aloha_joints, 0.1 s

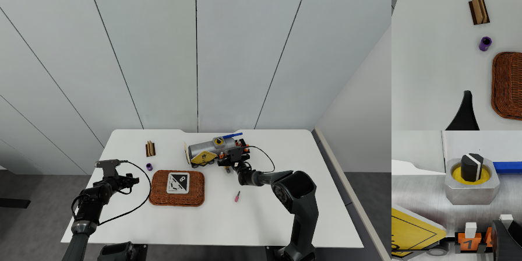R joints 26 114 -49 24 -37 -18, 455 -129 136, 86 24 -45, 26 -96 0, 9. L joints 9 54 -37 -4 37 3, 257 343 255, 60 7 -79, 12 -99 0, 60. Camera -60 24 955, 63 2 -77, 1 -100 -2
[0.155, 0.937, -0.638, -0.071, 0.643, 0.052, 0.60, 0.461, 1.995, -0.855, 0.417, -0.654, -0.306, 0.09]

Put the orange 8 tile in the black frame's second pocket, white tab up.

[0.155, 0.937, -0.638, -0.071, 0.643, 0.052, 0.60, 0.461, 2.034, -0.847, 0.392, -0.705, -0.269, 0.00]
